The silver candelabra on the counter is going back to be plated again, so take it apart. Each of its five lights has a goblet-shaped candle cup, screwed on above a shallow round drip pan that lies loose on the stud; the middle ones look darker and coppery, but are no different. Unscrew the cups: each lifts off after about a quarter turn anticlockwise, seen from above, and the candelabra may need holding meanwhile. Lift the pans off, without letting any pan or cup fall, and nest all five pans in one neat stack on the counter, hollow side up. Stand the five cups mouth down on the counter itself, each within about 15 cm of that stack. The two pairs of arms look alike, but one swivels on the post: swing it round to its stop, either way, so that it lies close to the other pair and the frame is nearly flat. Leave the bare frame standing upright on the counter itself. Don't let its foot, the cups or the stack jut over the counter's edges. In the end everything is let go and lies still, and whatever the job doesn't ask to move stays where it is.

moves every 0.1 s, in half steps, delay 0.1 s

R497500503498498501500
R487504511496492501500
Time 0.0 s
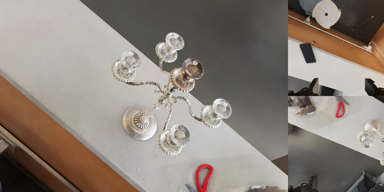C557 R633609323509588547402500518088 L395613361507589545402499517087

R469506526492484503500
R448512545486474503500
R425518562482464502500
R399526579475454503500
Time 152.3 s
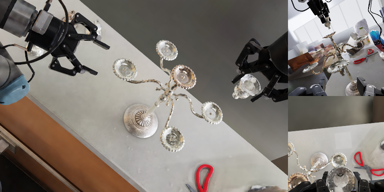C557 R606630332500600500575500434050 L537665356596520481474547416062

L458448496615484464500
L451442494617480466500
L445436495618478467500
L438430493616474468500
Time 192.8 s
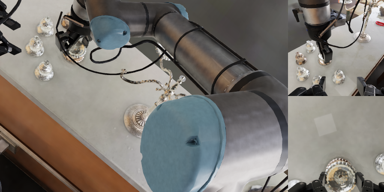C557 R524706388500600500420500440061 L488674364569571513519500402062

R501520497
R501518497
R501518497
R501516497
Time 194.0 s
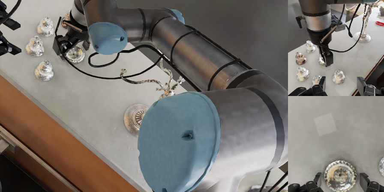C557 R524711388500600500420500440076 L488674364569571513519500402062

R500478500
R500480500
R499484503
R499488503
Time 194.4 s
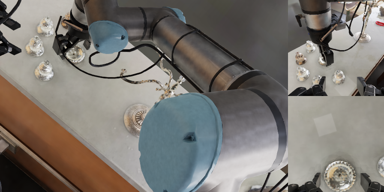C557 R524710387500600500420500440078 L488674364569571513519500402062

R499490503
R501492502
R501494502
R501496502
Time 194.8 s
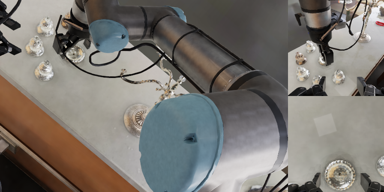C557 R524709387500600500420500440078 L488674364569571513519500402062

hold
hold
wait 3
R525472504
R589398506
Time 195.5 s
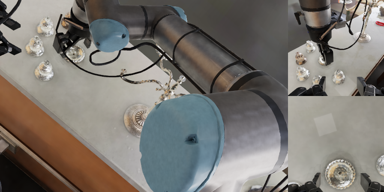C557 R524708388500600500420500440078 L488674364569571513519500402062

R674302498
R662316496
R720254466
R670312465
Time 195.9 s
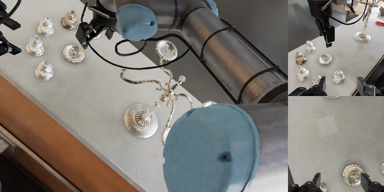C557 R539691389500600501420500440078 L488674364569571513519500402062

R705274431
R653332440
R665318414
R637346416
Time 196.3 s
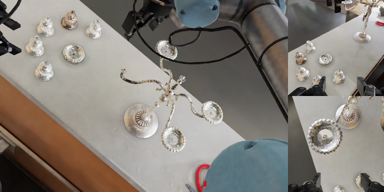C557 R561665383500600501420500440078 L488674364569571513519500402062

R601386433
R566428453
R535462472
R516484486
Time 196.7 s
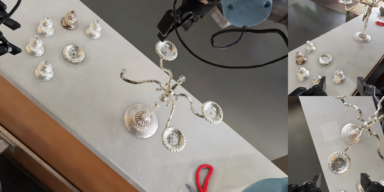C557 R575650375500600501420500440078 L488674364569571513519500402062

R505494492
R502500495
hold
hold
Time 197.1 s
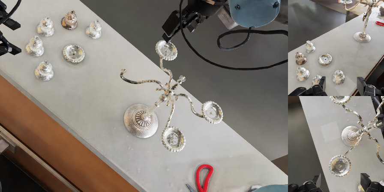C557 R576648374500600500420500440078 L488674364569571513519500402062

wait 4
R499510503
R498522501
R498534501
R497542499
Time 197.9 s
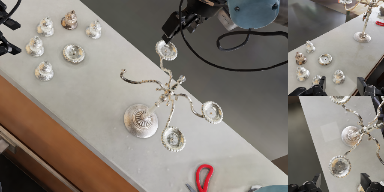C557 R577650374500600500420500440078 L488674364569571513519500402062

R497546499
R497548499
R497548497
R497548497
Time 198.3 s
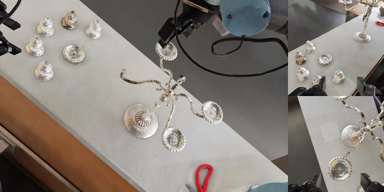C557 R576655373500600500420500440078 L488674364569571513519500402062

R499548496
R499548496
R499548498
R499548498
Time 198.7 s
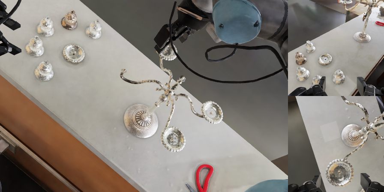C557 R576660373500600500420500440078 L488674364569571513519500402062

R498540501
R498530501
R498520501498498501460
R500512500498498501460
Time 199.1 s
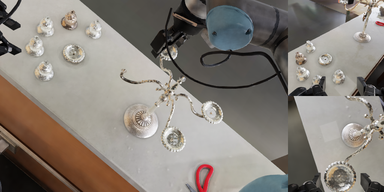C557 R576665373500600500420500440078 L488674364569571513519500402062

R500506500498498501460
hold
R500502500499500498460
R500502500499500498460
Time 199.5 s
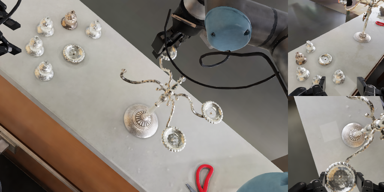C557 R576666373500600500421500439060 L488674364569571513519500402062

R500502500499500498460
R499502498500500500460
hold
hold
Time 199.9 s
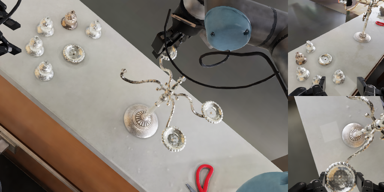C557 R576666373500600500421500439060 L488674364569571513519500402062

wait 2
R501490497
R501478497
R501466497
R502456499
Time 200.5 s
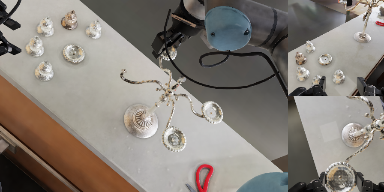C557 R576665373500600499421499439060 L488674364569571513519500402062

R501448502
R501446502
R501446502
R501446502
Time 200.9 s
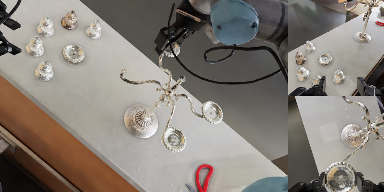C557 R576661373500600499421499439060 L488674364569571513519500402062

R501446502
R501446502
R501446502
R500446500
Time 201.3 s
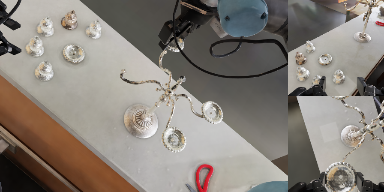C557 R576655373500600499421499439060 L488674364569571513519500402062

R500458500
R500470500
R500480500
R501486502
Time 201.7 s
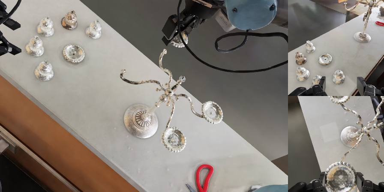C557 R576650373500600499421500439060 L488674364569571513519500402062

R501492502
R501496502
hold
hold
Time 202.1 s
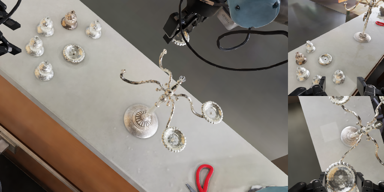C557 R576648373500600500421500439060 L488674364569571513519500402062

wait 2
R482524515
R428584548
R350668585
R358658577
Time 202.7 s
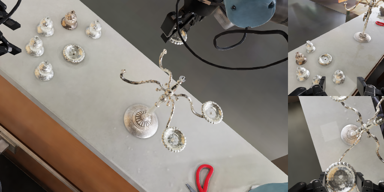C557 R571654377500600500421500439060 L488674364569571513519500402062

R292726584
R336678558
R289730547
R336678530
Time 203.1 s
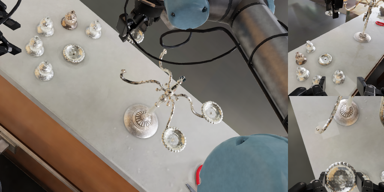C557 R553674385500600500421500439060 L488674364569571513519500402062

R316704514
R363652505
R377638496
R417594494
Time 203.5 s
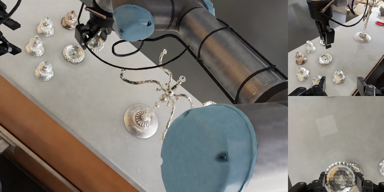C557 R532697388500600500421500439060 L488674364569571513519500402062

R447562494
R471536496
R484520497
R493510498
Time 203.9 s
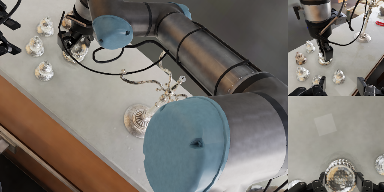C557 R524705388500600500421500439060 L488674364569571513519500402062

R496506499
R497504499
hold
hold
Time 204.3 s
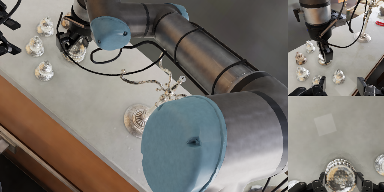C557 R524706388500600500421500439060 L488674364569571513519500402062

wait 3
R501504502
R501508502
R501512502
R501516502
R502516499
R502516499
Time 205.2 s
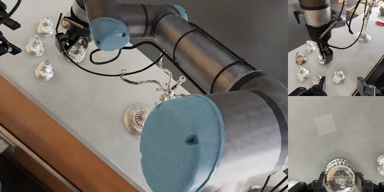C557 R523707388500600500421500439060 L488674364569571513519500402062

R501516497
R501514497
R501510497499500498518
R501506497499500498518
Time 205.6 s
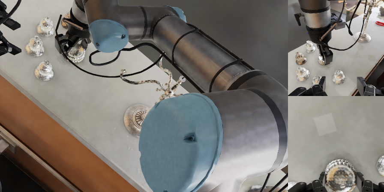C557 R523709388500600500421500439060 L488674364569571513519500402062

R502504499499500498518
R499502498500500500518
R500490500500500500518
R500478500
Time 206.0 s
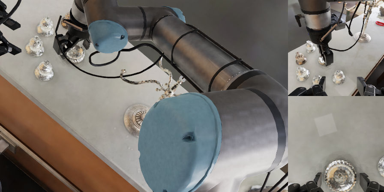C557 R524710388501600500421500439078 L488674364569571513519500402062

R500478500
R500478500
R500484500
R500490500
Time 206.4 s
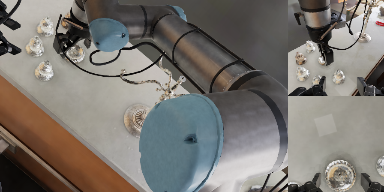C557 R524708387501600500421500439078 L488674364569571513519500402062

R500492500
R501494502
R500494500
R500496500
